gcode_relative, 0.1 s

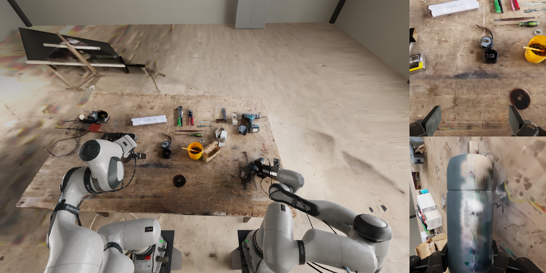R 485 -353 45, 59 55 -59, -58 -21 -78, 56. L 349 358 405, 49 1 -87, -3 -100 -3, 89. Camera -117 -15 1149, 63 1 -78, 0 -100 -1

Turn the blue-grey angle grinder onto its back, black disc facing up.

T1 G91 G1 X0.0 Y0.0 Z0.0 A0.0 B0.0 C0.0 S15.0
